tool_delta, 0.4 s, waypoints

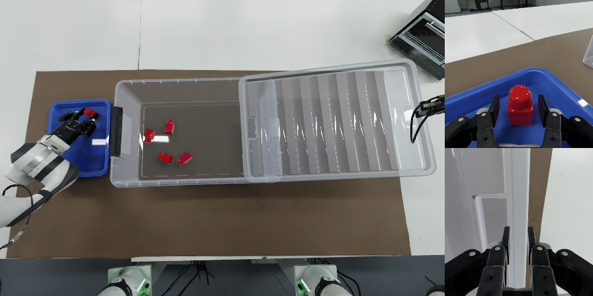R 638 619 217, 12 99 0, 99 -12 5, 21. L -553 848 295, 39 42 82, 90 0 -43, 56. Camera 879, 1 99 17, 100 -1 0

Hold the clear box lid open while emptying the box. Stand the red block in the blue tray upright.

R500500500500500500479 L639540431499463499501
